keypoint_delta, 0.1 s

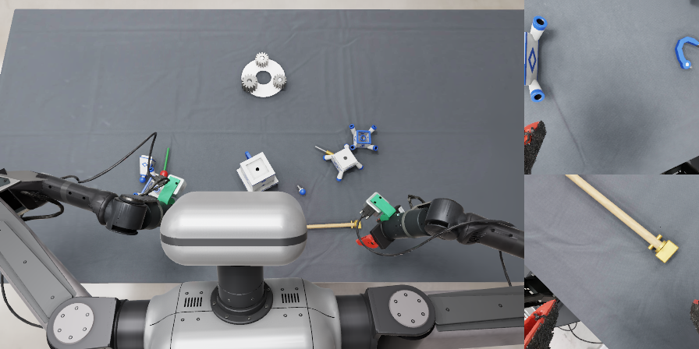R 285 1007 178, -37 92 8, 73 24 64, 80. L -190 980 217, 25 94 23, 91 -15 -38, 98. Camera 1142, 1 95 31, 100 -1 0

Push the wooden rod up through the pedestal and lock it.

R512511501495495504482495505 L507508504507493499513496512
